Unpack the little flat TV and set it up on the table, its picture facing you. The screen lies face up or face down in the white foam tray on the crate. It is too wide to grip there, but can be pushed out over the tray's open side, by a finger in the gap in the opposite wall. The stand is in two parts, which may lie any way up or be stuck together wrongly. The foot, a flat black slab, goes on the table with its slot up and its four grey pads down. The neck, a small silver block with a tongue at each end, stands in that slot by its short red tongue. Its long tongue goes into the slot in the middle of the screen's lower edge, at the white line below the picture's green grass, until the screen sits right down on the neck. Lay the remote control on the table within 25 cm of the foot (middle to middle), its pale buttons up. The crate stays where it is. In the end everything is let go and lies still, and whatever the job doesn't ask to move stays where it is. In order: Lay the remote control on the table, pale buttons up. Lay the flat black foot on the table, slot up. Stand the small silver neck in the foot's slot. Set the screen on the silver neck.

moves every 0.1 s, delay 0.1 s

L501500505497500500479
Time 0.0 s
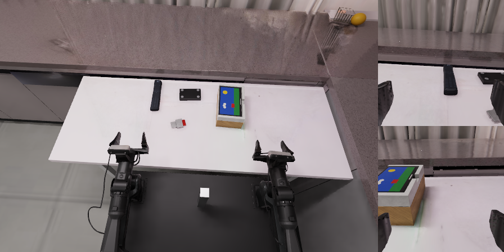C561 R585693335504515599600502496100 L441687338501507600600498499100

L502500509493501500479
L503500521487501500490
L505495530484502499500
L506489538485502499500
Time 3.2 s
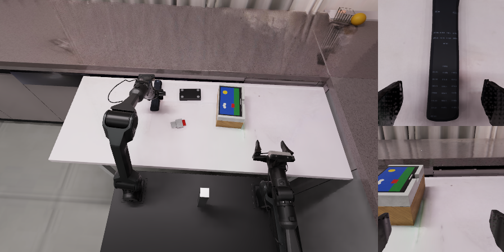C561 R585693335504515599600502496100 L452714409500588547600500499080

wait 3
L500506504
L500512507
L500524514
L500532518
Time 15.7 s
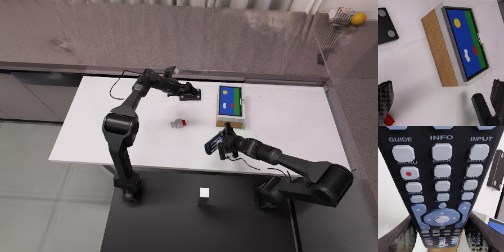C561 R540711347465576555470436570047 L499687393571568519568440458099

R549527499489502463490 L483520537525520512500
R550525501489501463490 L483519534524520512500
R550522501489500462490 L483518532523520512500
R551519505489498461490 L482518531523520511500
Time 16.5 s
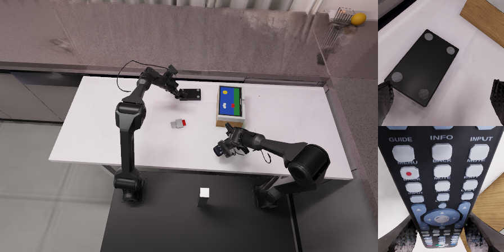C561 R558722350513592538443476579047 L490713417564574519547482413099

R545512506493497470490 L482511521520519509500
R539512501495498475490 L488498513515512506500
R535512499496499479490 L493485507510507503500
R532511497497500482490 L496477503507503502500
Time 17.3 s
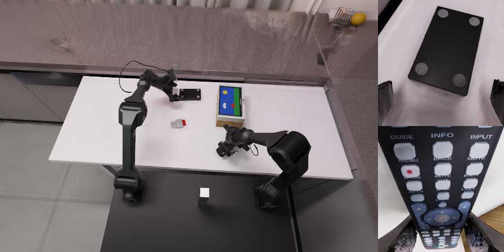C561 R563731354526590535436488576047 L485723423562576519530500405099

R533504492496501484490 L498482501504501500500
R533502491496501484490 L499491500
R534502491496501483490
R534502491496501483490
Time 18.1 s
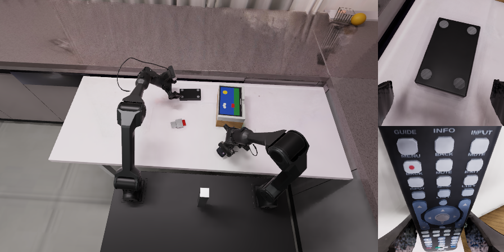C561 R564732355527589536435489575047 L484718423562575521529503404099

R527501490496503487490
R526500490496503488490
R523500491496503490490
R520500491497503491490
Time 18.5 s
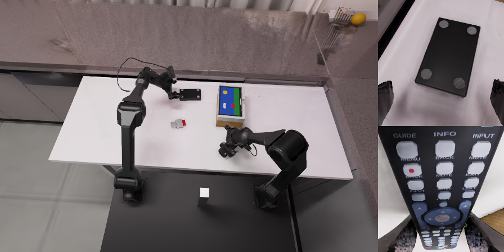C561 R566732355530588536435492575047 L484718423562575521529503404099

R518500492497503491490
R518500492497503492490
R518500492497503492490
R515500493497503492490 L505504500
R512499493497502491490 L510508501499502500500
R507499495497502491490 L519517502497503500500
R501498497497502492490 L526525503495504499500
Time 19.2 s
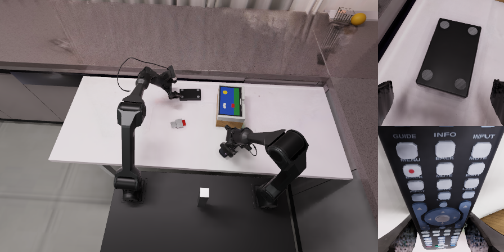C561 R566732355532588535434493575047 L485718424562575522528504404099

R496498499497502493490 L528529500494504499500
R491497500498502495490 L526529500495503499500
R493497500499503497528 L522525501497501499500
R494497500500502498528 L520522502
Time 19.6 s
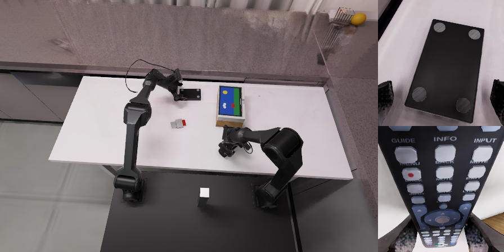C561 R566732355537587532435500576050 L493726425563576516523501403099

R492489497500501499523 L514514502
R491478497 L508507503
R489466494 L505502503
R490459492502502498500 L503500503
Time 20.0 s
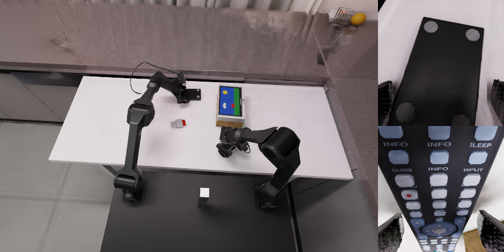C561 R563732353537588530435501576074 L497731424564576513521499402099

R491458492502502498500 L503501502
R495468494502501498500 L503501502
R499478497 L503502498
R501484499 L503501495
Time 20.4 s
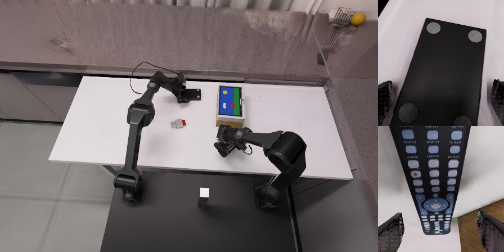C561 R559724351537588531435500576074 L497731425564576514523499403099

R501485500 L504501489
R501485501 L506498486
R501485501 L506496486
R501489500 L506496490
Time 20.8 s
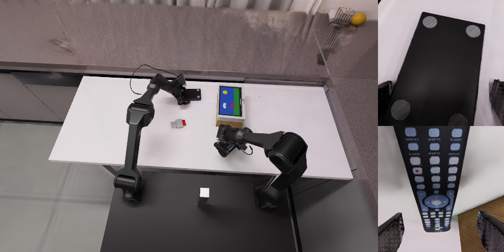C561 R560723351537587531435500576074 L497732422563576516526499403099

R501493500 L506496490
R501497500 L506497489
L506497487
L507498487
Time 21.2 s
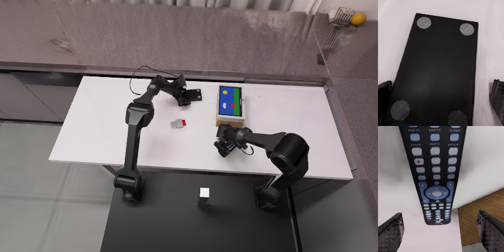C561 R560721351538587532436500577074 L497732420563576516526499403099

L506498488
L506498490499502500460
L505499492499502500460
L504499493499502500460
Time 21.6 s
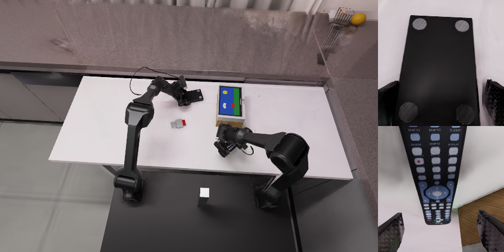C561 R560721351538587532436500577074 L498731419563576517526500403081

L504499493499502500460
L504499493499502500460
L504499493499502500460
L503500495
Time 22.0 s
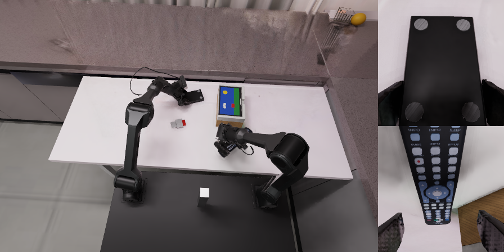C561 R560721351538587532436500577074 L498731418563576517526500403076

L502500496
L501500497
L501500498
hold
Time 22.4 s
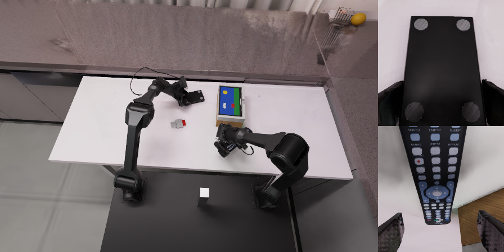C561 R560721351538587532436500577074 L499731417563576516525499403076

hold
R497498501501501504525 L499491499
R495496502503501507525 L499482499
R488491504506501515512 L501472493496496498490
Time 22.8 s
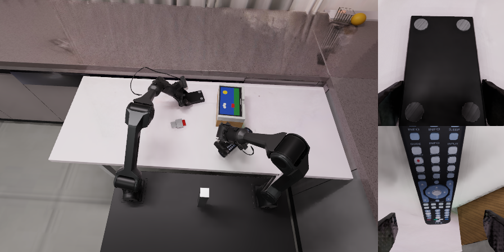C561 R559720351537587533436499577092 L499731416563576515524498403076

R483489505507501521500 L502463490493491496490
R481489505508502525500 L504462485488486494490
R480489506508502527500 L505466481484482493490
R478489506509503528500 L506471478481480492490
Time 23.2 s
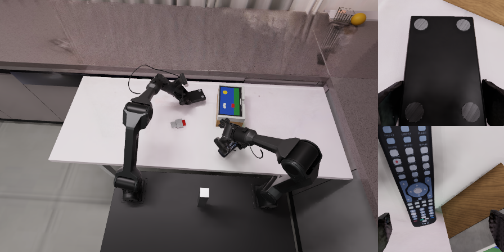C561 R555716353519589540438479576098 L500722412564576512532488406076

R476489507509503530500 L507472476480478491490
R472487508510503533500 L507470475479476489490
R469484509510503535500 L508469475478475489490
R466480510511503538500 L508468475477473489490
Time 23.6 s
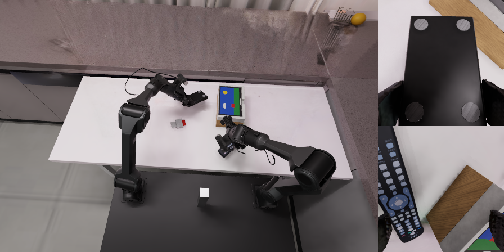C561 R550712355496587549450456574098 L502713401567574509550464421076

R464477512512503540500 L508467474475471489490
R463472513513503543500 L508467473474470488490
R462468513513503545500 L509468472473470488490
R462464513513502546500 L509469473473469488490
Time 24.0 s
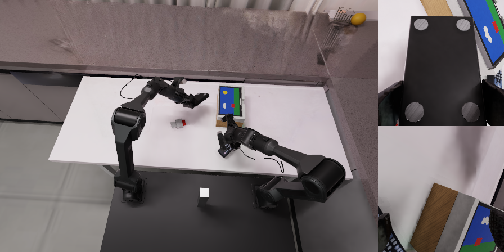C561 R542708357469574559472433569098 L505702389571570509564441452076

R463459513513502548500 L509470473472469488490
R466456513513502548500 L508471475473470488490
R469453512513503547500 L508473476473471489490
R474455512511502544500 L507477480475473490490
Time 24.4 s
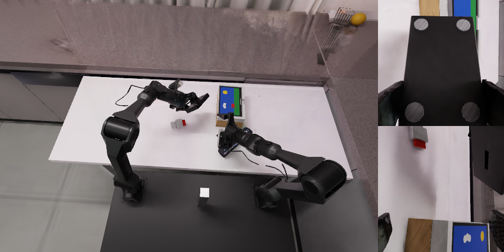C561 R533702359445550567502421561098 L508690377575565511566425492076

R479455512511503542500 L507480483477474491490
R483456511510502538500 L505485488480477492490
R487456510510502536500 L504488492483479493490
R492462509509502528500 L503492497486482495490
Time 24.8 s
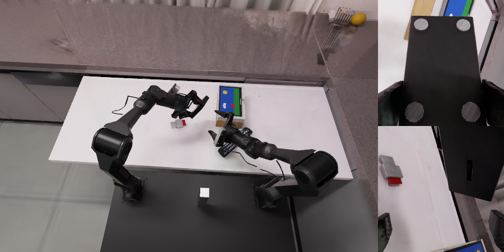C561 R526696361434527570528422556098 L510681366578562514557422526076

R496467508507502521500 L502495500488484496490
R499471507506503516500 L502497502489486497490
R500473506506503514500 L501498504490486498490
R500474506506503514500 L501501508493489499490
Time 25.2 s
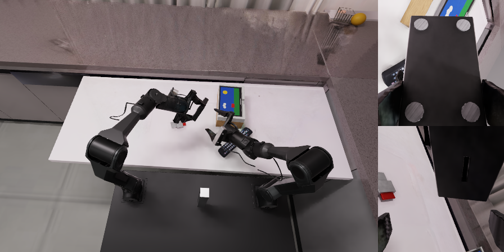C561 R524694362432519570535424555099 L511677361578560516549424543076

R500474507506503514500 L500504512496492500490
R499475505506502512500 L499507516498494500490
R499479503506501510500 L499508517499495501490
R498482501506500507500 L499508516500495501490
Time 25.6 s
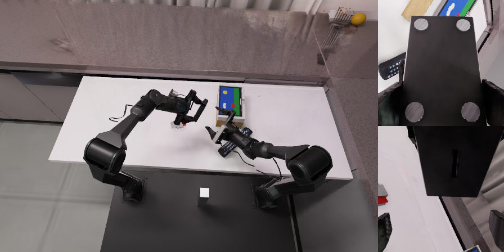C561 R525691363433514573542426553099 L512675360578560516547426548076

R498486500505499505500 L499508516499495501490
R498491500503499503500 L499508515500496501490
R499494500 L500506511500497501490
R499497499 L500502507
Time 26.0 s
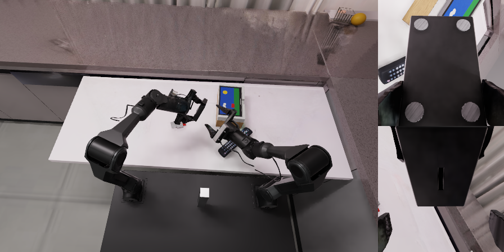C561 R524688364433508573546426550099 L512677362577561518546427550076

R499498499 L500498504
R499498499 L500498502
hold
hold
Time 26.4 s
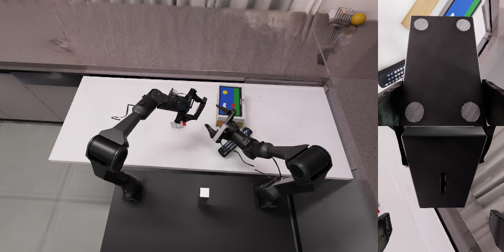C561 R524687363432508573546426550099 L512677363577561519546426550076

hold
R494498506
R488497512
R483497517
R483500519499501500500
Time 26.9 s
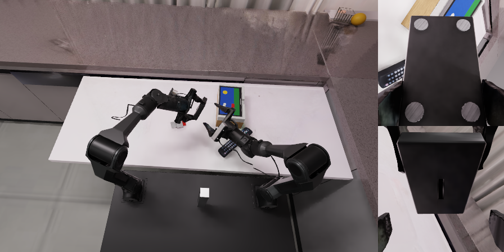C561 R521686365431506572546426550099 L512677363577561519546426550076

R485501518
R489502515
R491502512
R493502510
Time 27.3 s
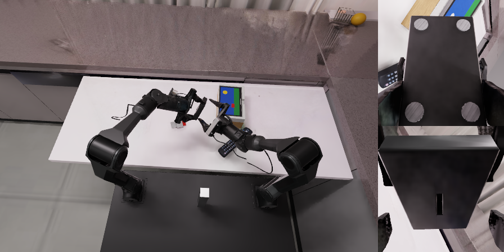C561 R516686370431506572546427550099 L512677363577561519546426550076

R494501509
R495501509
R495500509
R495500509
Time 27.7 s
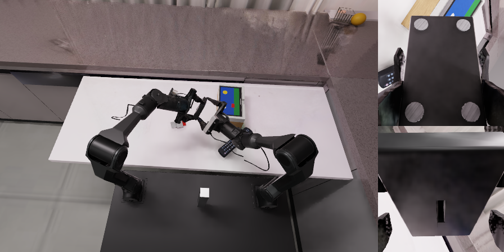C561 R514686373431507572546427550099 L512677363577561519546426550076

R497500507
R499500504
R500499503
R500499502
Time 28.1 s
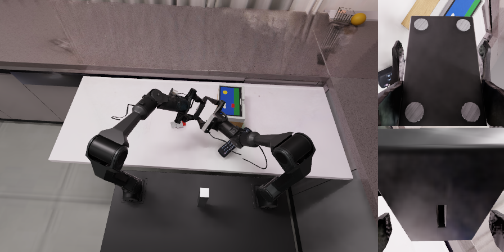C561 R513687374431507572546427551099 L512677363577561519546426550076

R501499502
R501499502501501500460
R501499502501501500460
R501498501501501500460
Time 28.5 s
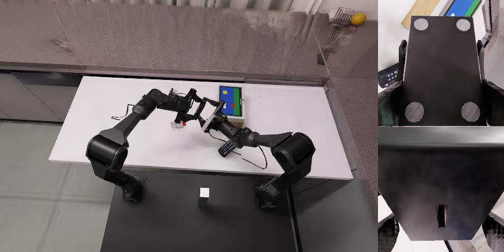C561 R513687375432507573546427550080 L512677363577561519546426550076

R500498500501500500460
R500498501500500500460
R500499500500500500460
hold
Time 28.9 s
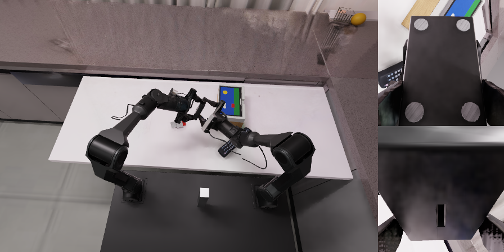C561 R513687375432507573546427550076 L512677363577561519546426550076

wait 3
L500500499499500499525
L500500499499500499525
L500500499500500500520
R500496500
